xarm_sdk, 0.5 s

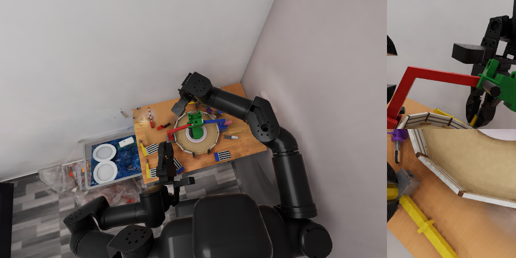R 601 -21 45, 19 -18 -96, 72 70 1, 18. L 371 156 112, 100 -8 1, -3 -43 -90, 33. Camera 163 52 908, 31 -4 -95, -15 -99 -1
right.set_servo_cartesian([601.1, -20.7, 44.7, 179.4, 15.3, 134.1])
right.set_gripper_position(162)
left.set_servo_cartesian([370.6, 156.2, 112.4, -89.6, -25.3, -94.6])
left.set_gripper_position(295)

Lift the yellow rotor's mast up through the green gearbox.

right.set_servo_cartesian([576.9, 9.2, 147.9, 177.2, 19.4, 145.8])
right.set_gripper_position(0)
left.set_servo_cartesian([370.6, 156.3, 112.3, -89.6, -25.4, -94.6])
left.set_gripper_position(301)
